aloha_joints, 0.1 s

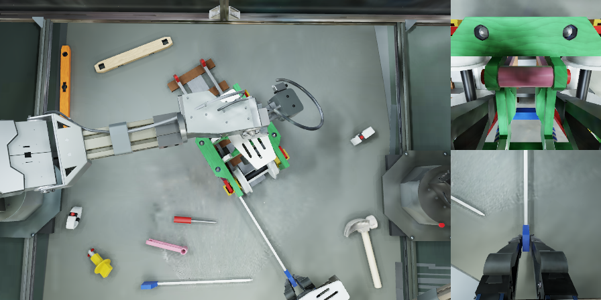R joints 40 13 21 -18 59 -71, -187 -152 49, 23 13 -97, 53 -85 1, 9. L joints 14 35 -28 0 82 -20, 112 -31 102, 0 0 -100, -85 -53 0, 53. Camera -4 0 845, 13 -1 -99, 1 -100 1
[0.237, 0.614, -0.485, -0.008, 1.436, -0.348, 0.79, 0.698, 0.224, 0.375, -0.315, 1.037, -1.241, 0.13]

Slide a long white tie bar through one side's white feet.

[0.237, 0.614, -0.485, -0.008, 1.436, -0.348, 0.69, 0.678, 0.223, 0.379, -0.320, 1.034, -1.255, 0.00]
